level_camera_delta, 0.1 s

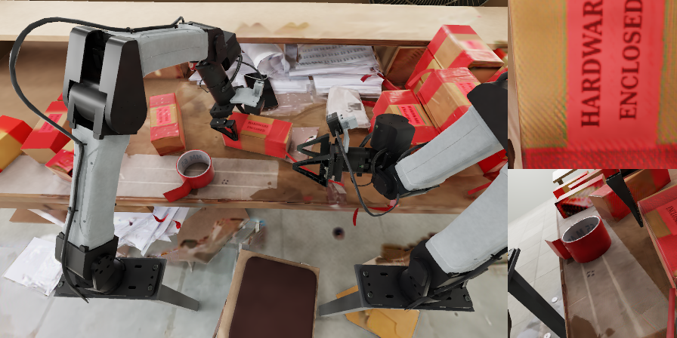R 104 449 335, -97 14 20, 24 44 86, 97. L -44 491 484, 36 93 -11, -31 1 -95, 97. Camera 553, -1 83 56, 100 1 0

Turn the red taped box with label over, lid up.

R500500500500500500501 L503512494497501501501
